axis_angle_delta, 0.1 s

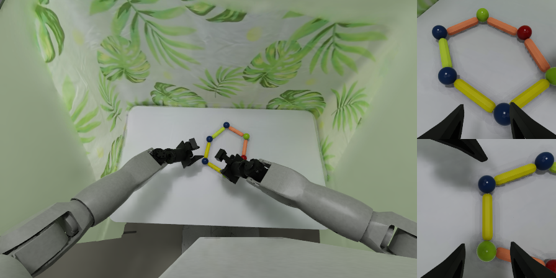R 394 3 112, 30 47 -83, 84 -55 -1, 45. L 469 115 93, 31 -76 -57, -92 -38 0, 46. Base. Head 0 66. Camera 159 63 984, 39 1 -92, 0 -100 -1

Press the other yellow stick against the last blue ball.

right position: 0.0 0.0 0.0; gripper: 4.6
left position: -0.1 0.1 -0.2; rotation: 0.66 0.38 0.65 0.2; gripper: 4.7
base: 0.0 0.0 0.0
head: -0.1 0.1
